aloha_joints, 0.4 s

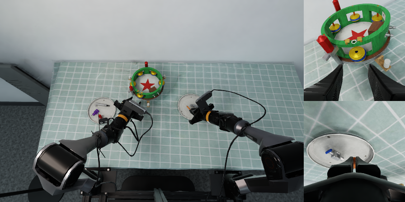R joints 14 98 -35 -81 -15 62, 326 -150 42, 45 39 -80, -63 78 3, 4. L joints -30 92 -25 -10 -35 16, 346 138 102, 82 -31 -49, -46 -86 -22, 39. Camera 36 50 851, 39 1 -92, 2 -100 0
[-0.524, 1.613, -0.428, -0.172, -0.619, 0.287, 0.39, 0.245, 1.708, -0.619, -1.408, -0.254, 1.082, 0.04]

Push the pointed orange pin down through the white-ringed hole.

[-0.490, 1.500, -0.616, -0.523, -0.062, 0.850, 0.39, 0.382, 1.617, -0.648, -1.167, -0.109, 1.295, 0.00]
